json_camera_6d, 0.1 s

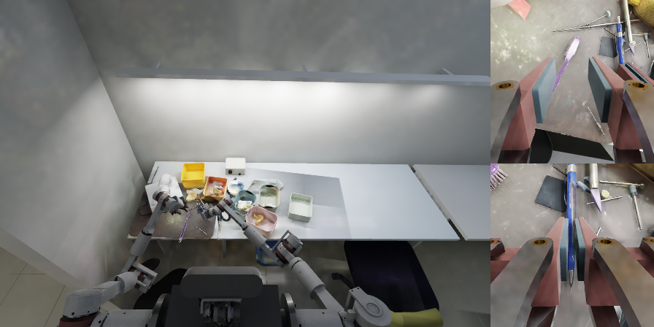R -235 299 1367, -33 24 91, 83 -38 40, 6. L -347 264 1276, 9 40 91, 90 -42 9, 29. Camera 1217, 3 -70 -72
{"right": {"position": [-0.235, 0.299, 1.367], "rotation": [-0.446, -0.892, 0.072, 0.832, -0.383, 0.402], "gripper": 0.006}, "left": {"position": [-0.347, 0.264, 1.276], "rotation": [-0.418, -0.816, 0.401, 0.904, -0.417, 0.093], "gripper": 0.029}}

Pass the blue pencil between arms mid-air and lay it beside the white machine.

{"right": {"position": [-0.235, 0.288, 1.357], "rotation": [-0.442, -0.895, 0.066, 0.833, -0.382, 0.401], "gripper": 0.000}, "left": {"position": [-0.348, 0.264, 1.276], "rotation": [-0.416, -0.816, 0.401, 0.905, -0.415, 0.093], "gripper": 0.030}}
